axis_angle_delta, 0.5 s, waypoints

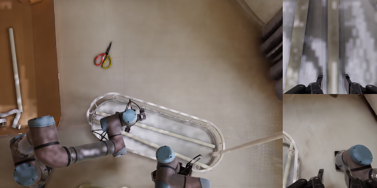R 228 -329 418, -28 -37 -88, -96 4 28, 43. L 476 8 24, 4 1 -100, 100 5 4, 44. Camera 205 -130 2153, 21 6 -98, 34 -94 1

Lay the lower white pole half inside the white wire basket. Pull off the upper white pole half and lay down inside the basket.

right position: 0.0 0.0 0.0; rotation: -0.40 -0.58 -0.71 0.1; gripper: 4.4
left position: 0.1 -0.1 12.0; rotation: -0.89 -0.46 0.00 0.1; gripper: 4.4
